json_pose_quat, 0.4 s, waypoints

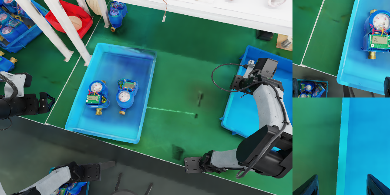R 356 -511 130, 40 -28 -87, -44 -89 8, 56. L 272 351 301, 46 -1 -89, 0 -100 1, 98. Camera 70 -38 802, 35 -1 -94, -7 -100 -2
{"right": {"position": [0.356, -0.511, 0.130], "rotation": [0.095, 0.944, -0.210, 0.235], "gripper": 0.056}, "left": {"position": [0.272, 0.351, 0.301], "rotation": [0.006, 0.972, -0.001, 0.236], "gripper": 0.098}}

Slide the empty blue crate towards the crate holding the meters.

{"right": {"position": [0.352, -0.518, 0.049], "rotation": [0.109, 0.939, -0.235, 0.226]}}
